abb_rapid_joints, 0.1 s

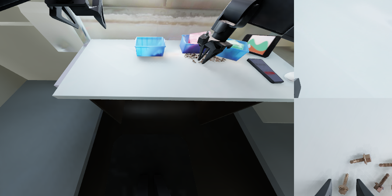R joints -90 42 91 -68 -79 88 69, 581 -248 16, -7 16 -99, 91 41 0, 25. L joints 99 -46 -84 111 80 64 -84, 596 228 150, 47 1 -88, 0 -100 -1, 99. Torso joints 200. Base. Camera 218 24 273, 50 0 -87, 0 -100 0
T_ROB_R: MoveAbsJ [-90.2,41.7,90.7,-68.0,-79.2,88.0,69.0], vmax, fine, tool0;
T_ROB_R: g_MoveTo 25.4;
T_ROB_L: MoveAbsJ [99.1,-46.4,-84.1,111.2,79.7,64.3,-84.5], vmax, fine, tool0;
T_ROB_L: g_MoveTo 99.0;
Set_torso [200.0];
Set_base [0.0,0.0,0.0];

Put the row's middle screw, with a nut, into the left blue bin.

T_ROB_R: MoveAbsJ [-89.4,41.7,89.6,-68.0,-78.4,88.1,69.1], vmax, fine, tool0;
T_ROB_R: g_MoveTo 25.7;
